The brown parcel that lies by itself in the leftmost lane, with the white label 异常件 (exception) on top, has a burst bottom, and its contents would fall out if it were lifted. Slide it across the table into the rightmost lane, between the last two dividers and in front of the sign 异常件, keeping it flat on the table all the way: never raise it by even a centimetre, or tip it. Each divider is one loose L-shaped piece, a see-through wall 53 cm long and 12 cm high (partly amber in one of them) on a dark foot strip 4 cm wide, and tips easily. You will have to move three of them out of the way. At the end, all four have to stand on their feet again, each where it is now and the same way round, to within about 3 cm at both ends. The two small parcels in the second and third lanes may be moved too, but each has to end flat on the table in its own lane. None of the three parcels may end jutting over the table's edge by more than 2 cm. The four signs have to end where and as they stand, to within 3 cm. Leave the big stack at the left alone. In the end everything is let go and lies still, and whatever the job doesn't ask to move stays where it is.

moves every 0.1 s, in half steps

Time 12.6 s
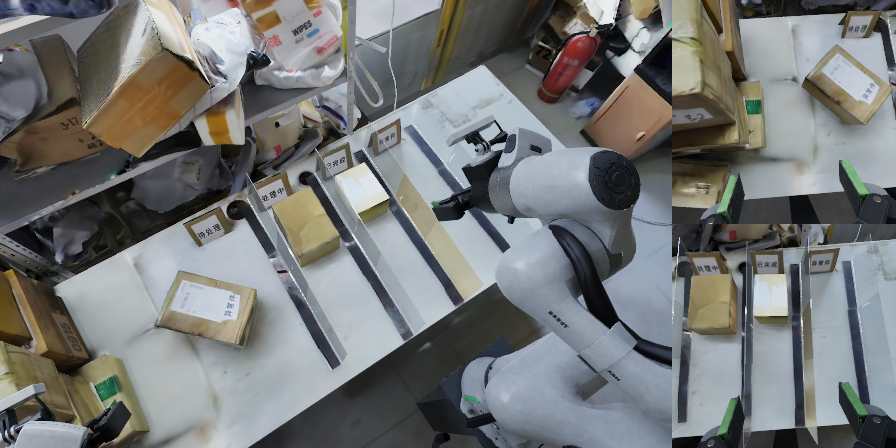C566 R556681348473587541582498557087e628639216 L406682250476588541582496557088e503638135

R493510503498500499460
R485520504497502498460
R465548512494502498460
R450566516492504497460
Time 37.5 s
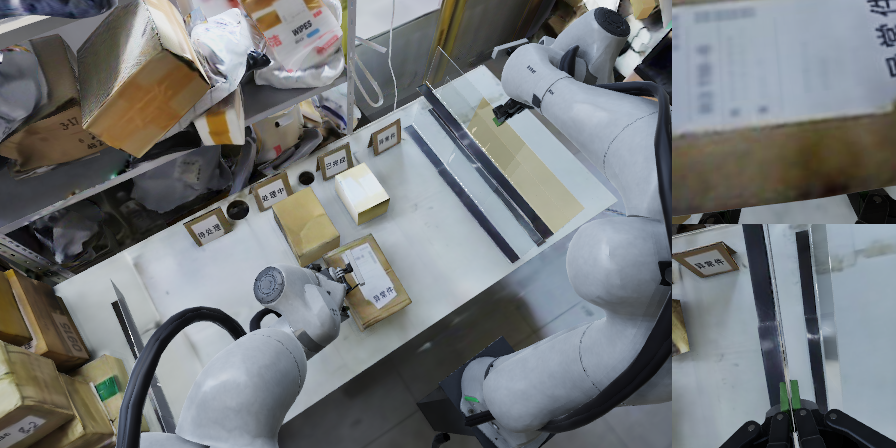C566 R599711414482597517587508549003e596614288 L505767323536591519548500412088e468627232

L579500548499498502500
L580500549
L580500549
L580500549
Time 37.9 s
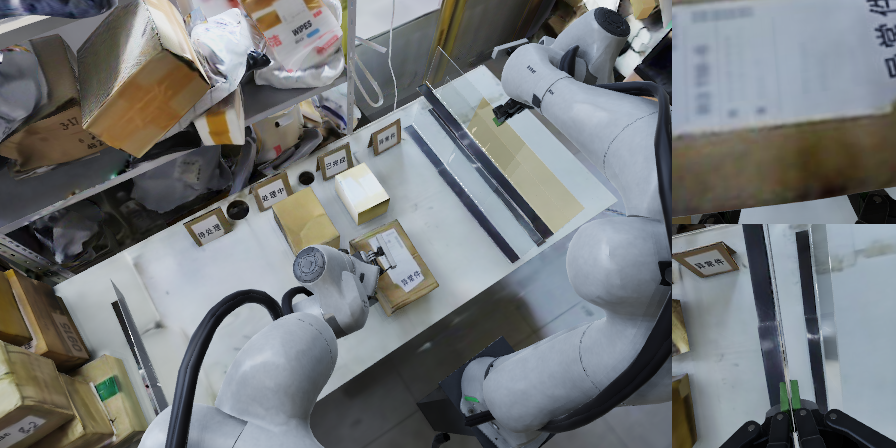C566 R599711414482597517587508549003e596614288 L522767333535591519549500413088e476632238

L579500548500498500500
L579500548
L579500548
L579500551
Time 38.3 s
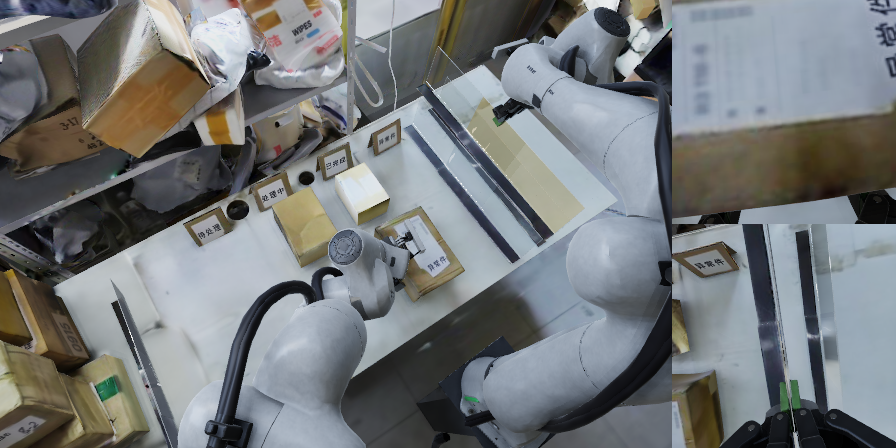C566 R599711414482597517587508549003e596614288 L539767342536591520549500413088e484639243

L579498551
L580498549
L580500549
L571500545500498500500
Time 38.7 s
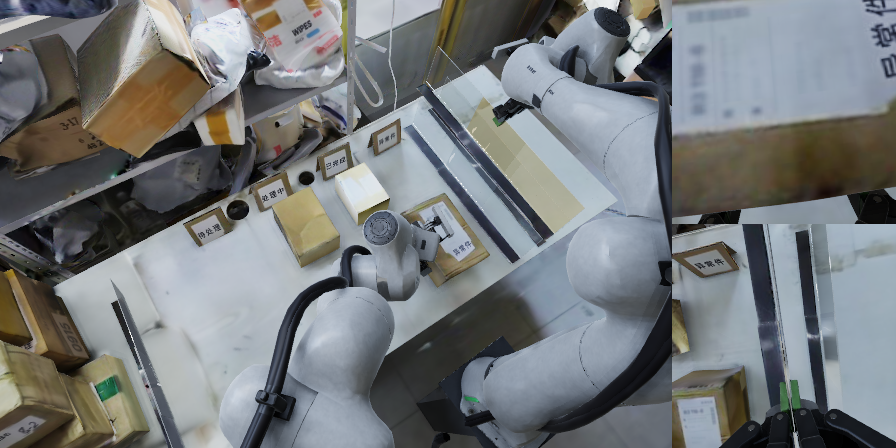C566 R599711414482597517587508549003e596614288 L555767352536591520549500413088e492648247

L560500540
L543498530
L536496525
L528498520
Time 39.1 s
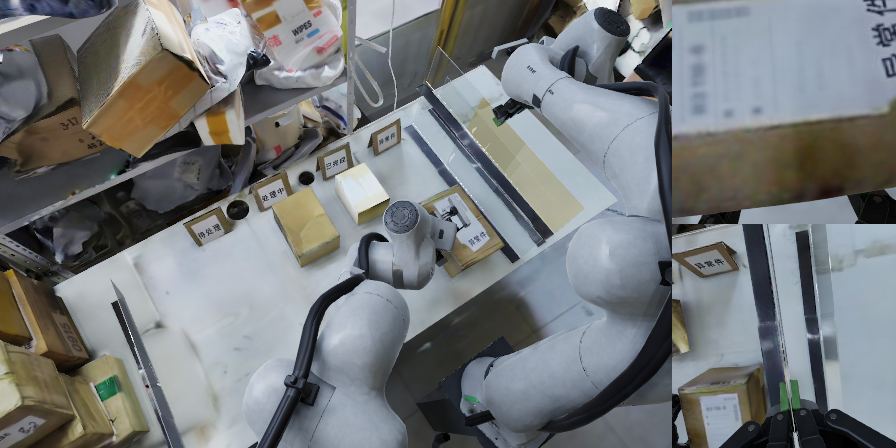C566 R599711414482597517587508549003e596614288 L564767357536591520550500413088e497655250

L525498517
L512498511
L504498505
hold
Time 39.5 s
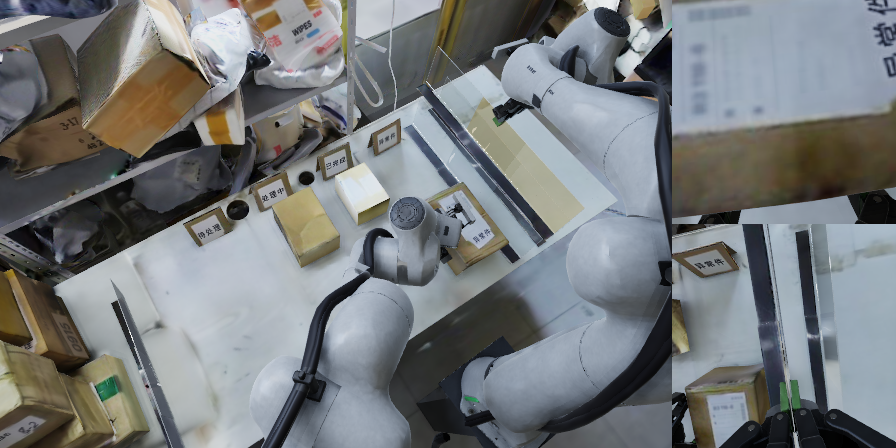C566 R599711414482597517587508549003e596614288 L567767359535591520550500413088e498657250

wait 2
L489496495499496502500
L481496489499494502500
L457480477500488503460
L442466471500484503460
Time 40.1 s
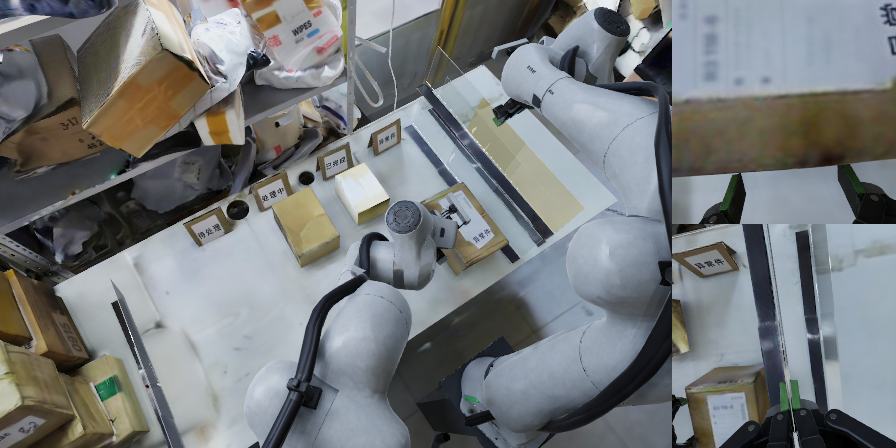C566 R599711414482597517587508549003e596614288 L561765356533592522556500417080e497652247

R491500496 L418442460500478503460
R481500489 L410430458499474502460
R458500473 L401424452499472502469
R442500461 L403426454498472503479
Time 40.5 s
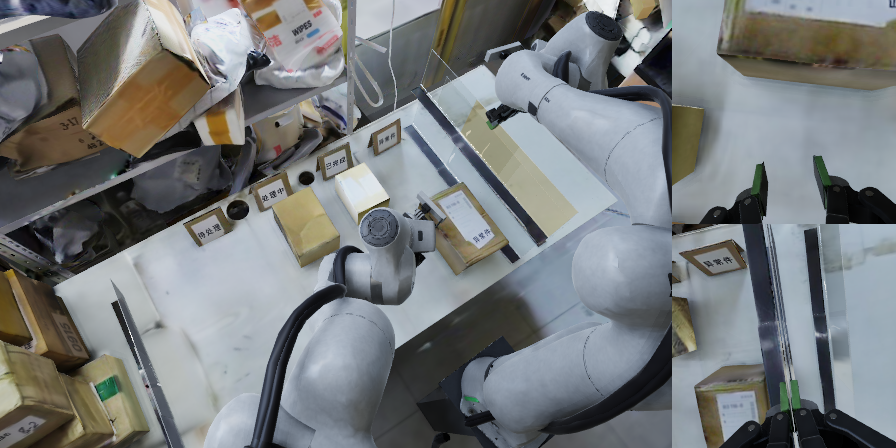C566 R593711410482597517587508549003e597613285 L541750348527592527571500429042e490635236

R416500446 L403434451499472504489
R405500438500504500497 L399440449499472504500
R396500432 L393450444499470504500
R398500433 L389454442499470504500
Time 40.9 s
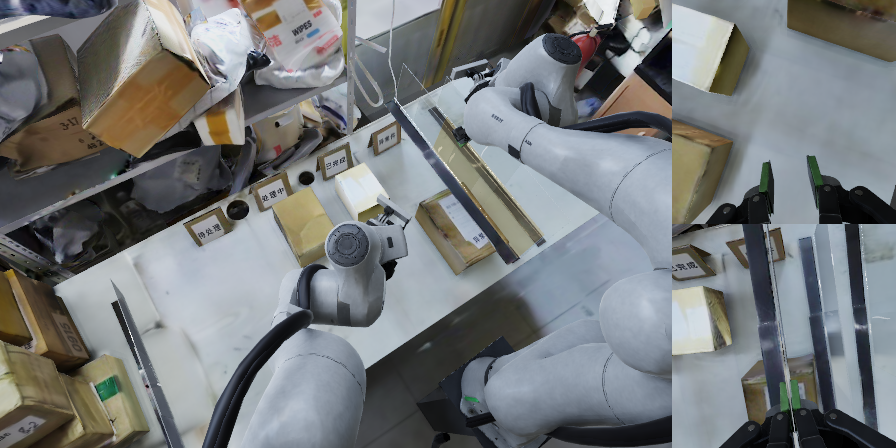C566 R572711397482597517587508548003e600611273 L519738338518593531585501447035e482622221

R403502436503502500497 L393466437499470504500
R406502439503504500497 L391474436499472504500
R430516453 L390486434499472504500
R451528468 L390490434499470504500
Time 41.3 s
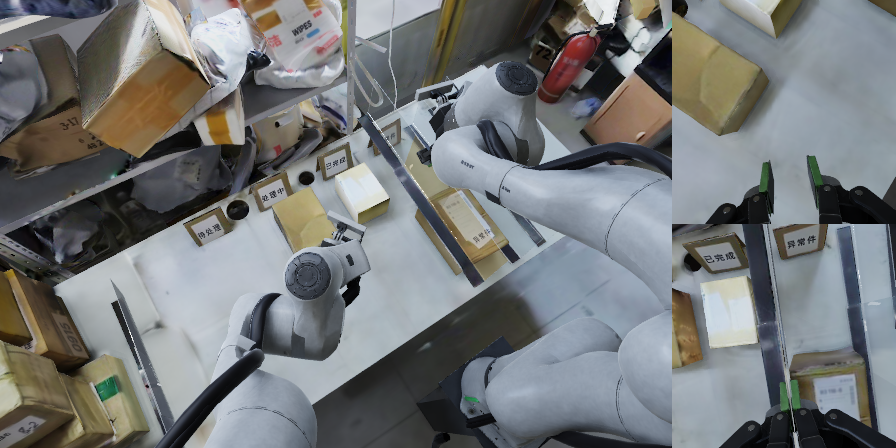C566 R554712385482597518588507547003e601611267 L496733325508594533594503467035e472614206

R481546489 L389496432499472504500
R492554497 L389496432499472504500
R499558504 L389498432500472503500
R501558506 L391496433499472504500
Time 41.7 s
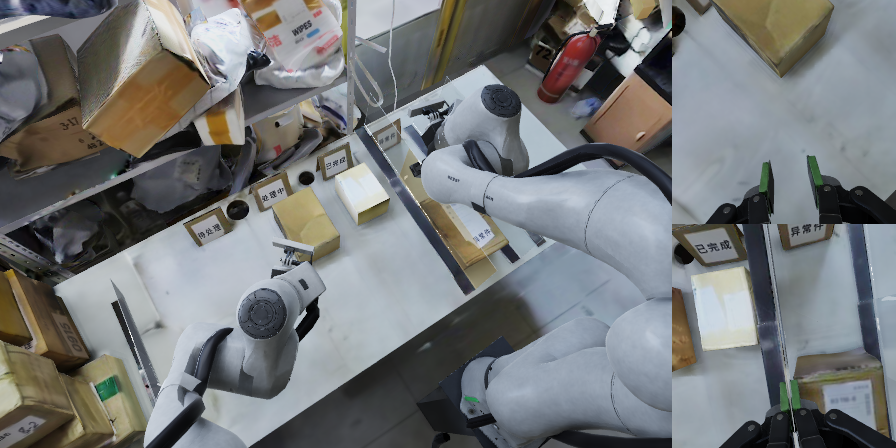C566 R553722384483597518588507546003e599611270 L475733313500595533599505486035e464612194

R499556504 L394498432499472504500
R499558504 L391496433499472504500
R498558503 L392496431499474504500
R496558502 L391498433498474503500
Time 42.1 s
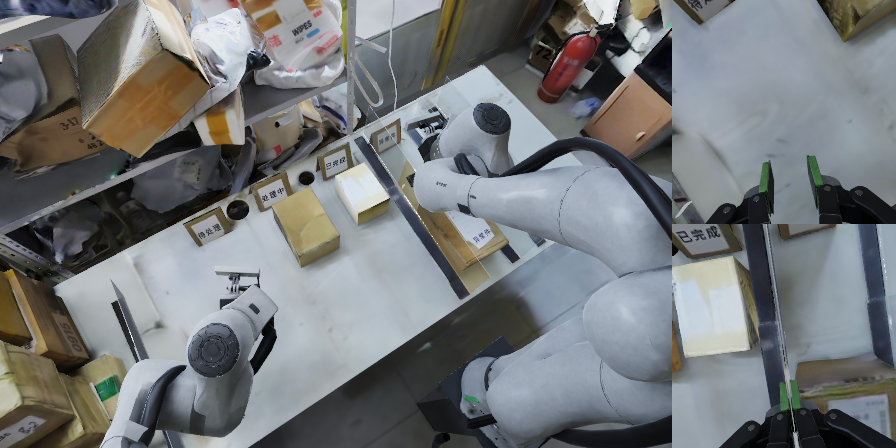C566 R553735384483597518588507546003e594612278 L448733297490595530599508510035e460612179

R494556501499502502497 L391498433498472503500
R494556501 L391498433499472504500
R496552502 L391496433499472504500
R497546500 L391496433499472504500
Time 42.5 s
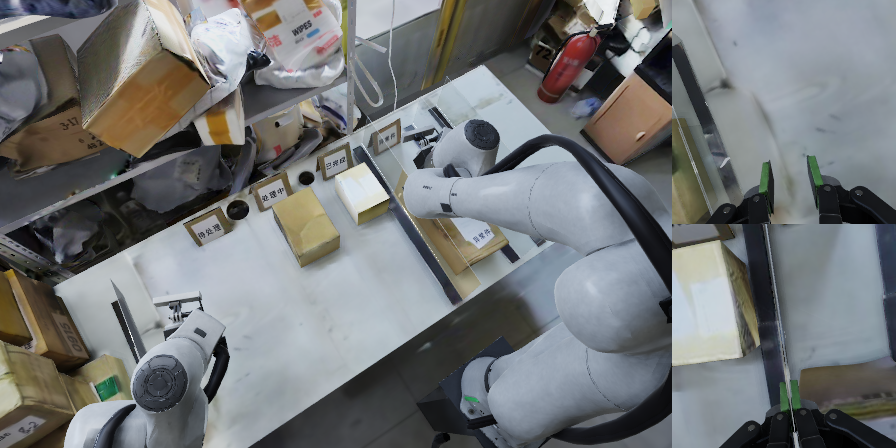C566 R552747384483597518589508545003e589613284 L424732283481595526595510531035e461612169

R499528502 L392498434499474504500
R500516503 L396500436499474504500
R500510503 L415514447499478502500
R499512502 L433524460499482502500
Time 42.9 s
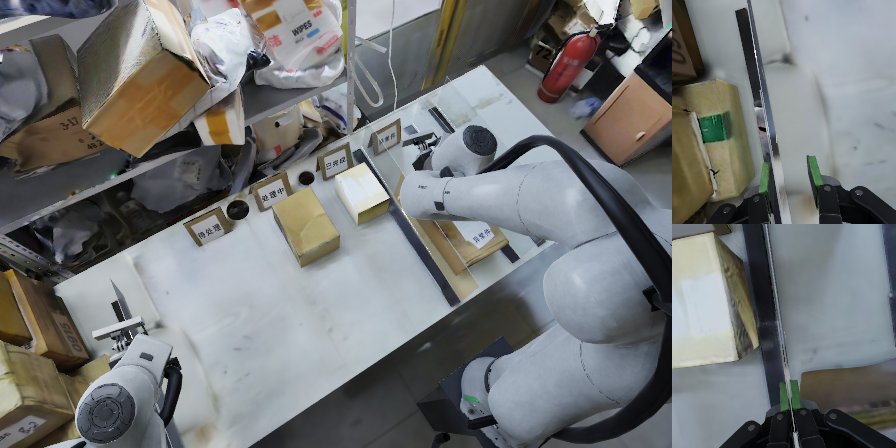C566 R552750384482597518589508545003e587614287 L404734270475595521587512548035e463613167

R499510502 L465532483499492502500
R498504503 L485528494
L499514502
L498504499
